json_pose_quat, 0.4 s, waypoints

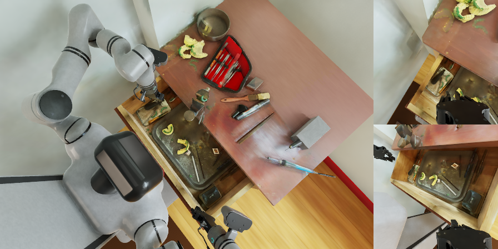R 105 -235 3, -4 52 -85, 36 -79 -50, 0. L 241 195 31, 1 5 -100, 51 -86 -4, 20. Camera 162 -106 842, 13 16 -98, 77 -64 0
{"right": {"position": [0.105, -0.235, 0.003], "rotation": [0.270, -0.945, -0.184, -0.029], "gripper": 0.000}, "left": {"position": [0.241, 0.195, 0.031], "rotation": [0.023, -0.964, -0.266, -0.010], "gripper": 0.020}}

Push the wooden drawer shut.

{"right": {"position": [0.060, -0.264, -0.001], "rotation": [0.300, -0.950, -0.076, -0.036]}, "left": {"position": [0.240, 0.196, 0.030], "rotation": [0.023, -0.963, -0.267, -0.009], "gripper": 0.021}}
